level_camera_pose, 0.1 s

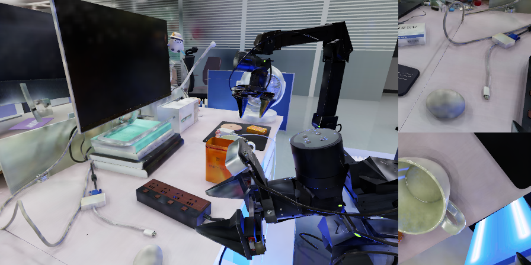R 184 220 774, -12 99 -7, 88 14 45, 86. L 15 247 303, -93 31 18, 19 0 98, 86. Camera 377, 0 35 94, 100 0 0
R546555443488599493588514545086 L504562326407531518519500598086

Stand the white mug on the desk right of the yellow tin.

R546555443488599493588514545087 L504562326407531518519500598087
